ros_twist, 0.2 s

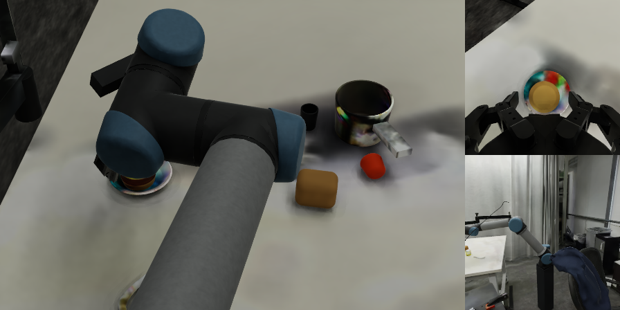R 790 -250 854, 34 16 -93, 42 -91 0, 85. Camera 15 -147 1561, 71 -23 -67, -31 -95 0

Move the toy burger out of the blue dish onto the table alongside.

twist: {linear: {x: 0.003, y: -0.001, z: -0.010}, angular: {x: 0.00, y: -0.01, z: 0.00}}
gripper: {position: 0.045}
